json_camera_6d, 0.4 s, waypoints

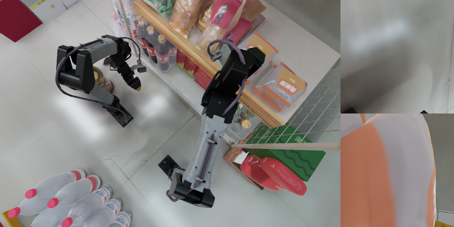R 275 -182 467, 72 -59 37, 18 -35 -92, 34. L -194 -157 788, 37 65 67, 48 48 -73, 94. Camera 939, 1 -22 -98
{"right": {"position": [0.275, -0.182, 0.467], "rotation": [-0.672, -0.726, 0.146, 0.182, -0.353, -0.918], "gripper": 0.034}, "left": {"position": [-0.194, -0.157, 0.788], "rotation": [0.791, -0.597, 0.134, 0.484, 0.476, -0.734], "gripper": 0.094}}

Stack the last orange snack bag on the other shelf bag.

{"right": {"position": [0.277, -0.171, 0.483], "rotation": [-0.680, -0.715, 0.164, 0.180, -0.379, -0.908], "gripper": 0.031}, "left": {"position": [-0.194, -0.157, 0.788], "rotation": [0.791, -0.597, 0.135, 0.484, 0.475, -0.735], "gripper": 0.094}}
